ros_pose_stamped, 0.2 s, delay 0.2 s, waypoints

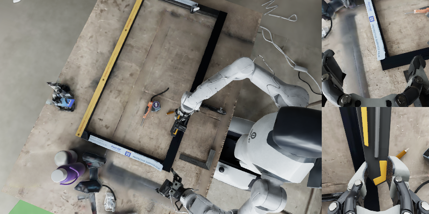R 485 -4 96, 7 32 -94, 100 -5 6, 33. L 463 363 259, 80 -18 -57, -23 -97 -2, 120. Camera 541 211 1451, 6 -17 -98, -94 -35 0
right_pose: {position: {x: 0.4848, y: -0.0035, z: 0.0959}, orientation: {x: -0.712, y: -0.681, z: -0.139, w: 0.093}}
right_gripper: {position: 0.0327}
left_pose: {position: {x: 0.4625, y: 0.3633, z: 0.2591}, orientation: {x: 0.880, y: -0.109, z: 0.461, w: 0.044}}
left_gripper: {position: 0.1202}

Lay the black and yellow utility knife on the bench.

right_pose: {position: {x: 0.4574, y: -0.0026, z: 0.0881}, orientation: {x: -0.594, y: -0.787, z: -0.118, w: 0.116}}
right_gripper: {position: 0.0000}
